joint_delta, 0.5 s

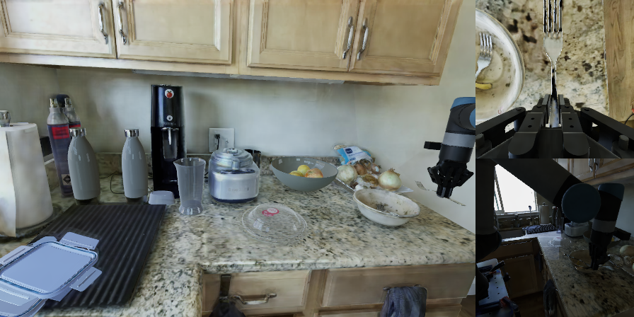R joints -225 -73 110 -122 -90 -16, 461 -266 130, -6 6 -100, -48 -88 -2, 10. Camera 106 666 431, 87 -41 -29, -41 -91 5

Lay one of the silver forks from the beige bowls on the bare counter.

R447595582264507358490
